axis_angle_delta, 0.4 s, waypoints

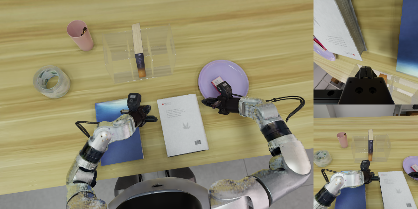R 280 -204 76, 39 63 -68, -38 78 50, 0. L 286 -4 73, 48 -48 -73, 20 87 -44, 0. Camera 117 -4 764, 25 -4 -97, -14 -99 1

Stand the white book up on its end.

right position: -0.2 -1.4 -1.2; rotation: -0.18 0.94 -0.28 9.3
left position: -1.5 -0.4 -1.0; rotation: -0.42 0.81 -0.41 8.1; gripper: 0.0
